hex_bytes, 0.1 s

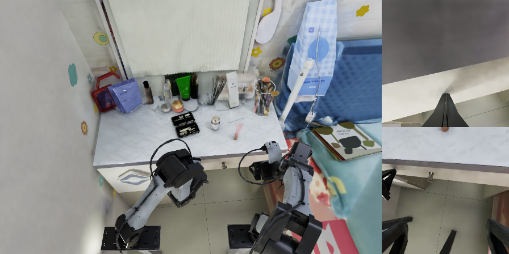R 258 837 372, -31 81 50, 94 20 26, 83. L -3 1018 451, 13 52 85, 99 1 -15, 0. Camera 924, -2 83 56, 100 2 0

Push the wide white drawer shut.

8008008008008008002598008008008057FA806FF6
